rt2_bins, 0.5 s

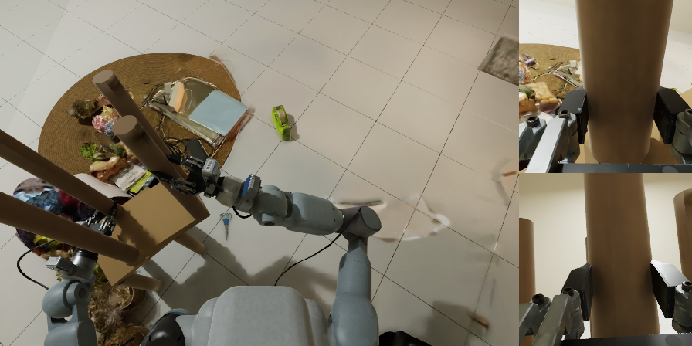R 376 250 903, 24 91 34, 97 -22 -11, 43. L 369 514 607, 98 -6 -20, -2 -97 23, 44. Camera 100 0 1458, 41 1 -91, 1 -100 -1

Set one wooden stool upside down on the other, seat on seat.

0 95 177 90 150 101 153 255 92 203 117 151 101 153 255
